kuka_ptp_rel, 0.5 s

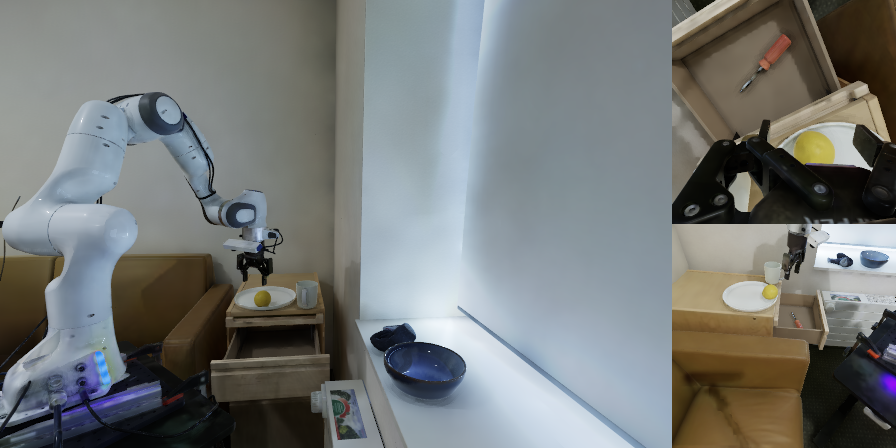R joints 33 24 -20 -122 19 146 -17, 560 138 333, 1 5 -100, -27 96 5, 83. Camera -190 -855 713, 77 62 -13, 63 -78 1

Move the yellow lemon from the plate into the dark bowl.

PTP_REL {A1 -0.72, A2 8.46, A3 2.19, A4 13.48, A5 -1.76, A6 -4.96, A7 -8.06}
GRIP(89.2)
